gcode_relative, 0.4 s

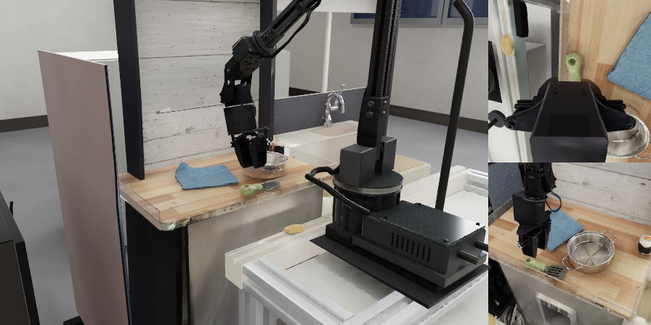R 210 45 61, -26 -2 -96, 96 9 -26, 29. Camera -350 467 290, 77 -55 -32, -58 -81 0

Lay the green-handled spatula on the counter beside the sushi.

G91 G1 X-0.1 Y0.2 Z-10.8 A0.0 B-0.2 C-0.1 S28.1
